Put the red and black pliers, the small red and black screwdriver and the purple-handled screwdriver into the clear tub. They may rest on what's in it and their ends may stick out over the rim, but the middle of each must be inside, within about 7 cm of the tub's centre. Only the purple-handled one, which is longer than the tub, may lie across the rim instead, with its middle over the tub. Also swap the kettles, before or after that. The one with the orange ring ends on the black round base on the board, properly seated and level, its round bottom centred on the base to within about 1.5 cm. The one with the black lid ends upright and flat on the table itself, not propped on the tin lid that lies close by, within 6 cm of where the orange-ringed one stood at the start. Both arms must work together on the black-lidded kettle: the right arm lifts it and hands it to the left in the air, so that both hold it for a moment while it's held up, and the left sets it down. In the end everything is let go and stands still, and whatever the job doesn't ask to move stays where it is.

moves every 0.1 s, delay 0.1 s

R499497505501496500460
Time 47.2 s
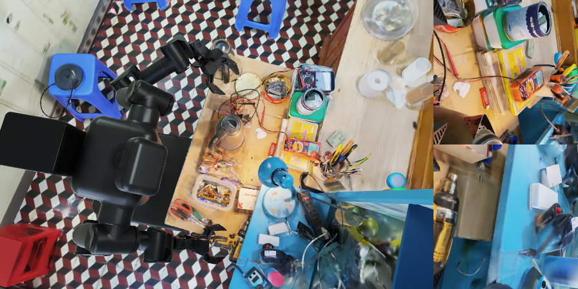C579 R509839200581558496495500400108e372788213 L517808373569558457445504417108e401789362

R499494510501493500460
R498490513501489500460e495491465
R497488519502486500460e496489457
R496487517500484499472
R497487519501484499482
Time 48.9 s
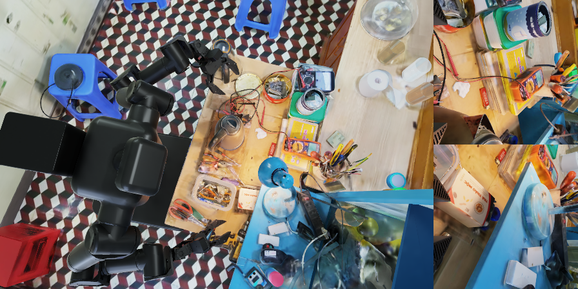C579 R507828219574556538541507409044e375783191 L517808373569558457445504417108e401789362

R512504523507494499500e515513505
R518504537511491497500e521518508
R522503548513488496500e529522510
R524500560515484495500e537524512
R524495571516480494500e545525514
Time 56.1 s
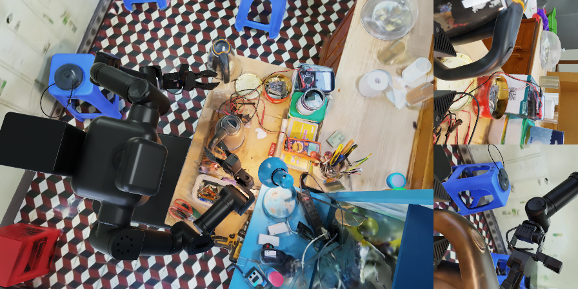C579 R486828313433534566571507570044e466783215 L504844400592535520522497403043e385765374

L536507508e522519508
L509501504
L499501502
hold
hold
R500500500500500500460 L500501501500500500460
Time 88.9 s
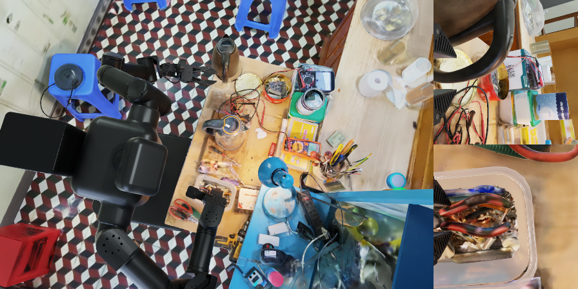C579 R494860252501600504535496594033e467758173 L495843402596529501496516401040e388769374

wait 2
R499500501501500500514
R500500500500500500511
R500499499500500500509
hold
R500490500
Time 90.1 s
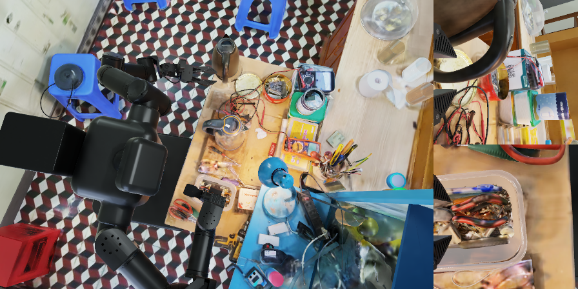C579 R494844258503600507537492593042e468754172 L495843402596529501496516401040e388769374

R499476541507504497500
R497481534505502498500
R498490518503501498500
R498497506
hold
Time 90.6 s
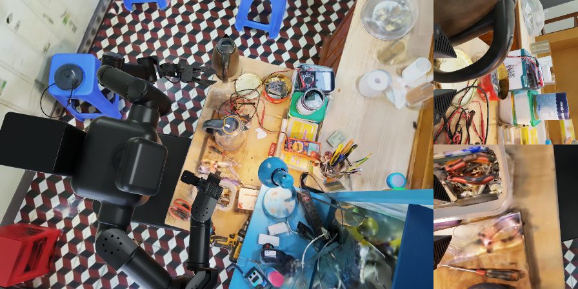C579 R494836271508599515540483590042e471756176 L495843402596529501496516401040e388769374

hold
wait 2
R501509509501502500500e501507507
R505526534506505498500e503525524
R504544563510507496500e501543543
R496550577512508495500e495553555
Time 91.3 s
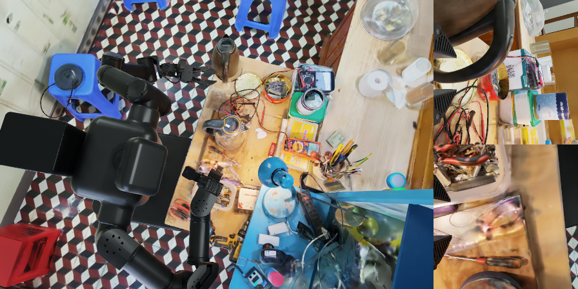C579 R498845284514596523545473585042e470763183 L495843402596529501496516401040e388769374

R489542574512507496500e488548553
R487527551508505498500e488532537
R492511521503502499500e494514517
R497503505
hold
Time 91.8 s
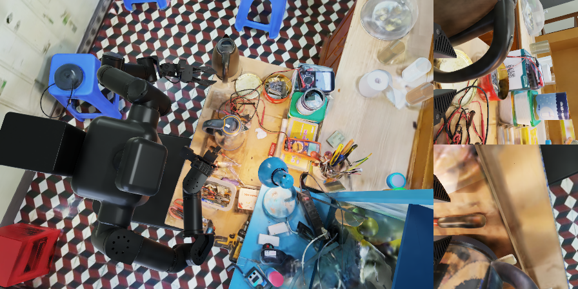C579 R495856305521592533550461578042e467778200 L495843402596529501496516401040e388769374

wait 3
R502505501500502500491
R504509502500503500491
R503512503500502501493
R503511503
R502507503
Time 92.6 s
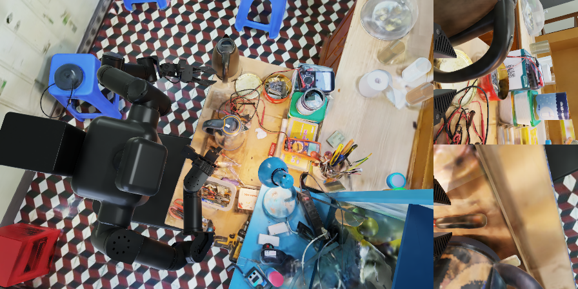C579 R497861306522592532552461576034e467780201 L495843402596530501496516401040e388769374

R502505503
R501505503
R501506503e495506504
R501506503e494507504
R501506503
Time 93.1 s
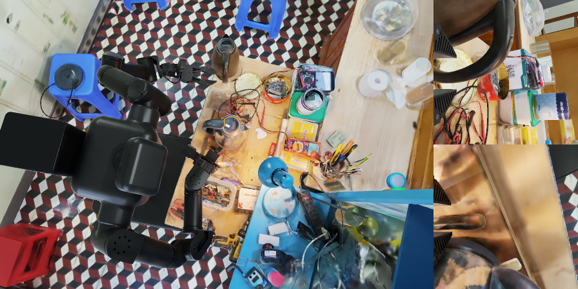C579 R498864307522592532552461576034e466781203 L495843402596530501496516401040e388769374

R502503502
R500502500
R500502499
R499502499
R499502498
R499502498
R499502499
R499502498
R499502498499501500466
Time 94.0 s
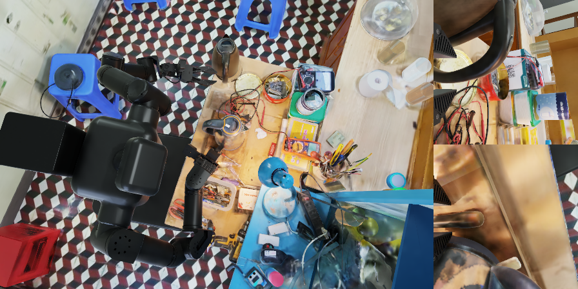C579 R498864308522592533552461576034e465782204 L495843402596530501496516401040e388769374

R499502499499501500466
R498501500500500500477
R499500500500500500483
R497492495500500500483
R495484491500499501483
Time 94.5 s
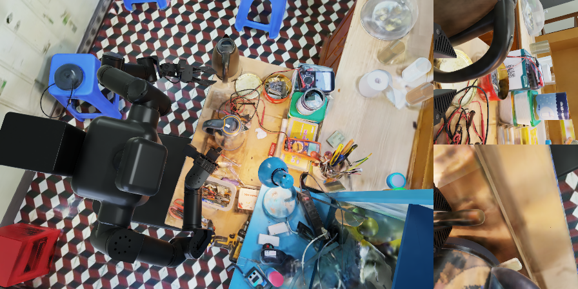C579 R497863307522592532553461576018e465781202 L495843402596530501496516401040e388769374

R495478480
R496474470500499500490
R495473461500498499490
R495471458e489484454
R494471456500498499490e485481453
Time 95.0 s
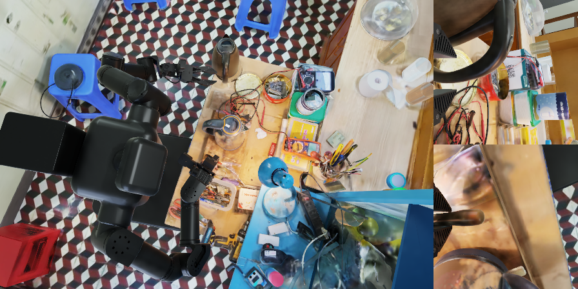C579 R493852292521592532550462577018e462775186 L495843402596530501496516401040e388769374

R494471457501497500490
R495471457
R496471456500498499490
R495476464
R498480471
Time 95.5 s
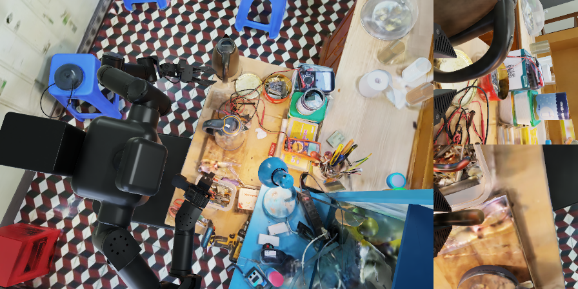C579 R489839271519592533547462580018e454765167 L495843402596530501496516401040e388769374

R499488485
R501495495
R501498500
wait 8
R501514501e503502503
R501544502500499500490e507507509
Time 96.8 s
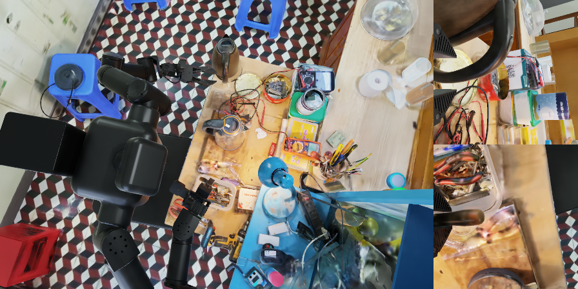C579 R489837268520592534547460579018e451762162 L495843402596530501496516401040e388769374

R497569498499497500490e510511514
R493561494497497500490e508509512
R495531494497499500490e504505507
R498508499
hold
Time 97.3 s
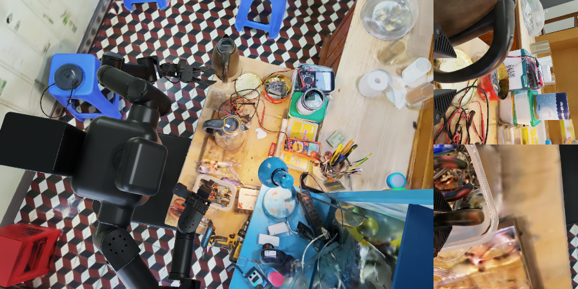C579 R489858267520592533544461581018e454764166 L495843402596530501496516401040e388769374

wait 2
R499501500500500500514
R500500500500500500514
R500500500500500501512
R499500500500500501505
R498492496
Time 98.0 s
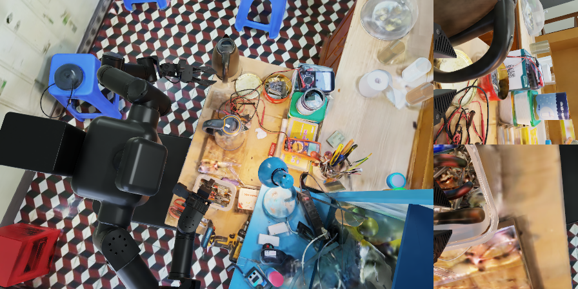C579 R488857267520592534544461581030e454763165 L495843402596530501496516401040e388769374

R496483493
R503472492497499499500
R510466493494497498500
R526467500490495497500
R536473505486494496500
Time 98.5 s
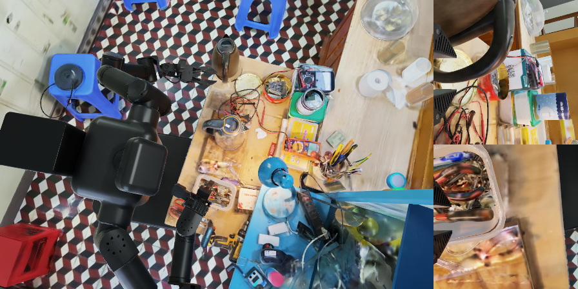C579 R491846263519595525541470586030e457759165 L495843402596530501496516401040e388769374

R535478509488494496500
R528483507491496497500
R516490503495498498500
R506495502
hold
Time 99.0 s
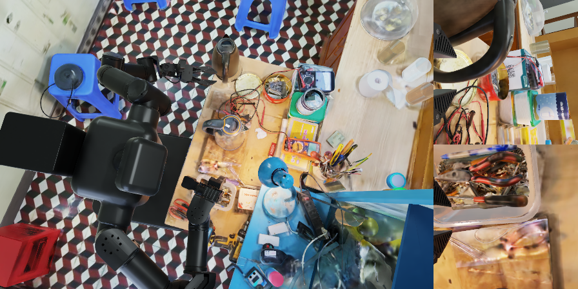C579 R502839266522597513534480592030e469755173 L495843402596530501496516401040e388769374

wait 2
R502502500e501500501
R507507498499498502500e502501502
R513513497499497504500e503501504
R520516495500497505500e504502506
R522518494501497506500e505502508
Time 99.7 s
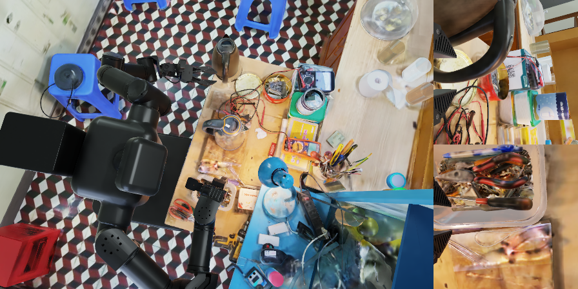C579 R506843265516598513531483594030e470755175 L495843402596530501496516401040e388769374

R524516494502498508500e506502509
R522511495504498509500e507502510
R521506497506498508500e506502509
R519502498507499508500e505502509
R515498500508500507500e504502508
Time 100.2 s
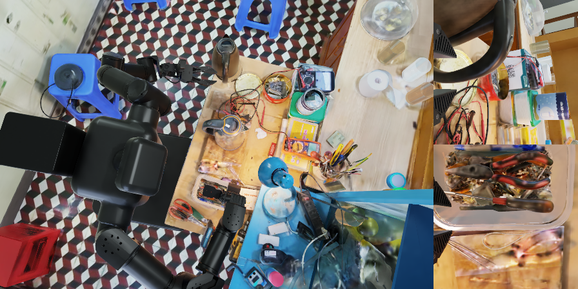C579 R515848263499598522529479594030e473756179 L495843402596530501496516401040e388769374

R512497500507501505500e503501505
R507498500504501503500e502501503
R503499500e501501502
hold
hold
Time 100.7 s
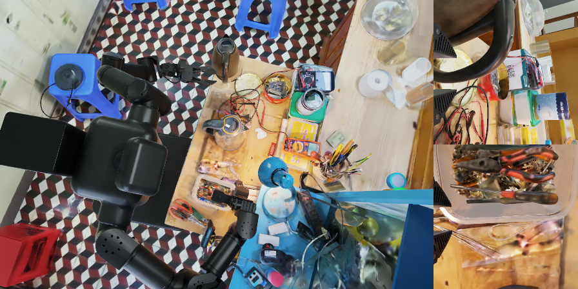C579 R519847263495596528530475592030e474756180 L495843402596530501496516401040e388769374

hold
hold
R499493498 L502493494502503499473
R499485494500500499500 L504485487504506498473
R496476486499501497500 L506475483506508497480
R491472481498501495500 L507471480507510496492
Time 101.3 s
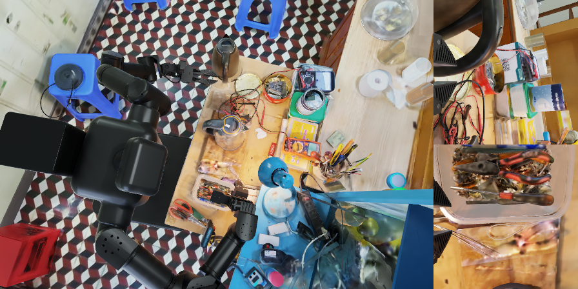C579 R517842261496596528531475592030e471754175 L497838397596528495489521403015e388767376

R484469476497501493500 L508468478507511496500
R479468472497501492500 L508468477507511496500e498479513
R474468470497501491500 L508467477508511496500e499479513
R473469468496501491500 L507469477507512497500
R472470469496501491500 L507469479507511497500
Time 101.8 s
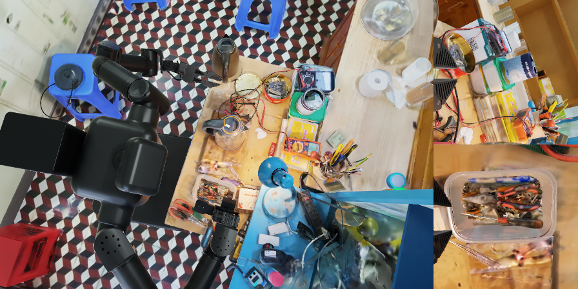C579 R506826246510597522529476593030e456746159 L501822385595523478471534411013e386758381

R474469469496502490500 L507469477508511497500
R473469469496502491500 L507470478507511497500
R473469469496502491500 L508469478507511496500
R474470469496502490500 L507470477507511496500
R474471470496502491500 L507471478507511497500
